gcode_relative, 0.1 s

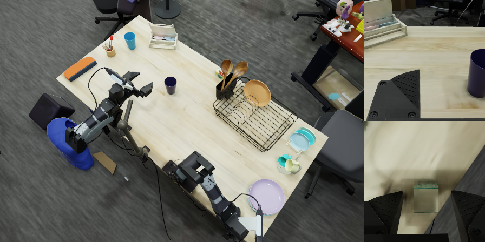R -3 -621 13, 23 -34 -91, -83 -55 -1, 65. L 264 248 167, 100 1 -7, 1 -100 0, 93. Camera -293 -510 1416, 35 30 -89, 65 -76 0

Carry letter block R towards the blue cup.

T1 G91 G1 X0.2 Y0.3 Z0.0 A0.0 B0.0 C0.0 S59.7
